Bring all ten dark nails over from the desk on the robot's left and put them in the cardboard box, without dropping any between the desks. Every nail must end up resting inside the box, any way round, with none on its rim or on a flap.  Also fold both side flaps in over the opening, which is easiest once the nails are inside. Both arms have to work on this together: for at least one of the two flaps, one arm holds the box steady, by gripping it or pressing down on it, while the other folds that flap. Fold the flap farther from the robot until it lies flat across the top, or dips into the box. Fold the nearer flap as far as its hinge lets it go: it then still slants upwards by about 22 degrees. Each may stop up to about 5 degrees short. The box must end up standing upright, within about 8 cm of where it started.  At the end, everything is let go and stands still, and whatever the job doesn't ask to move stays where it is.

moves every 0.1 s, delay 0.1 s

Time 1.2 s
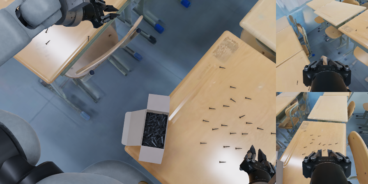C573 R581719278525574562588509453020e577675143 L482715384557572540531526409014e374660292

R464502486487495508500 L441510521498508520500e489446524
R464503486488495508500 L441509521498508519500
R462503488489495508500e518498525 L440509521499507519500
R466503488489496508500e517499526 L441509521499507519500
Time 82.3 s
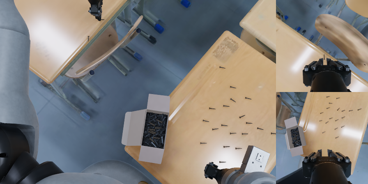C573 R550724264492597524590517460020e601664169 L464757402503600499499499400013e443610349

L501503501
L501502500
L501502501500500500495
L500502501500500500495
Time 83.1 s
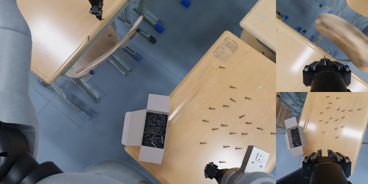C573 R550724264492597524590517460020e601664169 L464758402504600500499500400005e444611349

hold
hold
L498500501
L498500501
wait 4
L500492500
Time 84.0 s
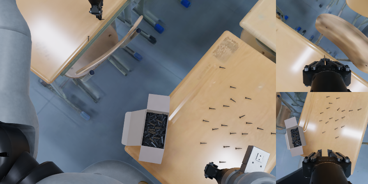C573 R550724264492597524590517460020e601664169 L464757402504600500499500400005e444610349

L500485499
L503470496500501499496
L505461490
L514459473499503498496
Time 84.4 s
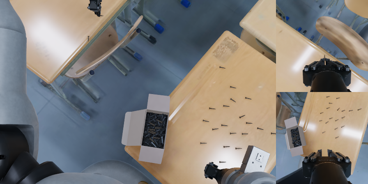C573 R550724264492597524590517460020e601664169 L464748402504600500498500400005e441603347

L522462454499504498496
L527477440498505498496
L530491433497506497496e481481491
L529498431497507497496e484489493
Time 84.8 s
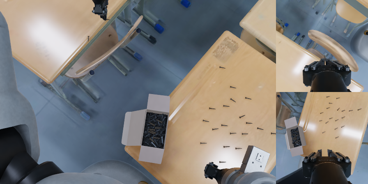C573 R550724264492597524590517460020e601664169 L473736386506600500493501400005e435588343

L533499432498507496496
L533499433498507496496
L531499432498507496496
L531498433498507496496
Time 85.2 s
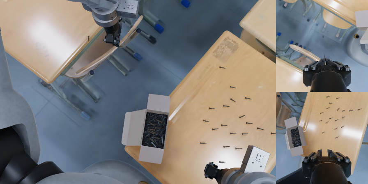C573 R550724264492597524590517460020e601664169 L485735361511599498484500401005e432585341

L530498432498507497496
L530499433498507497496e524495501
L529499432498508497496e530496501
L528500434498508497496
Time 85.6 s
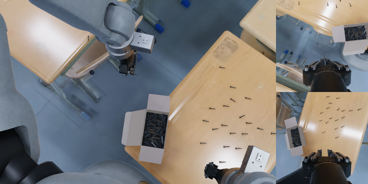C573 R550724264492597524590517460020e601664169 L499735333516599496474500403005e439585342

L527501433498507497496
L524506440498506498496
L522511445498505498496e544511501
L515518462499504498496e542514501
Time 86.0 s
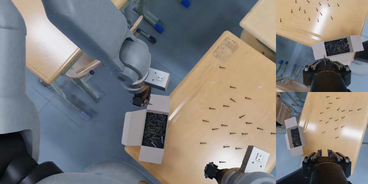C573 R550724264492597524590517460020e601664169 L509737312519598493468500405005e450588343

L509522474499504499496
L504518488
L504512496
L503506500
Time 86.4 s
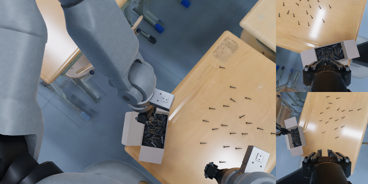C573 R550724264492597524590517460020e601664169 L512744303520598491464499407005e461593344

L502501500
L503499500
L502499499
L502499499
L502499499
hold
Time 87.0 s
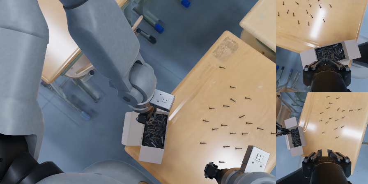C573 R550724264492597524590517460020e601664169 L512745303520598491464499407005e462595344

hold
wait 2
L500499500500500500514
L500499500500500500510
L499493501500500500507
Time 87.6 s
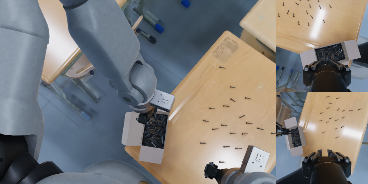C573 R550724264492597524590517460020e601664169 L513745303520598491464499407013e461593343

L498487502
L490481513502505501500
L482477522503510502500
L472482539504513503500e482465488
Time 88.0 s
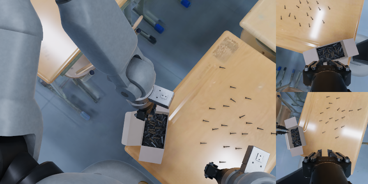C573 R550724264492597524590517460020e601664169 L511739306520598491458500409013e458588342

L463489549505515504500e481470488
L460496557507517505500
L461500557507519504500
L460501558508521505500
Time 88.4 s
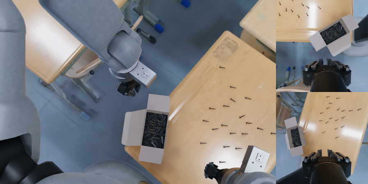C573 R550724264492597524590517460020e601664169 L496735324513599494436504423013e452577338

L460501558508521505500
L461500557508522505500e489495498
L459501558508522505500e487498500
L461501556508521504500
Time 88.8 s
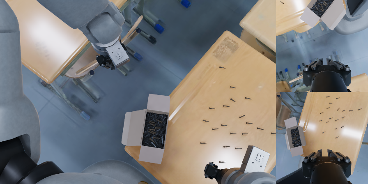C573 R550724264492597524590517460020e601664169 L480735346505600502413506450013e450573335

L460500557508521505500
L460503556507519505500
L460507557507518504500e489511508
L464517549506516504500e488521513
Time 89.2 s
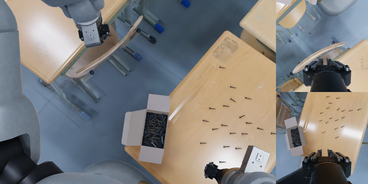C573 R550724264492597524590517460020e601664169 L463737371501599512401503485013e448575337

L470524541506513503500
L480528527504509502500
L486529517502504502500
L495521509
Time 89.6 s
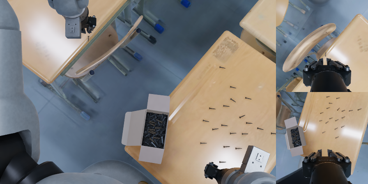C573 R550724264492597524590517460020e601664169 L455746381500599517400501498013e447583341

L498512506
L499505503
L499502502
L499501502
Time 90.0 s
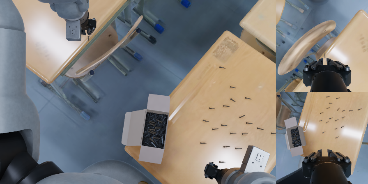C573 R550724264492597524590517460020e601664169 L454751383500599517400500499013e448588343

L499501502
L499500502
L499500502
L499500502
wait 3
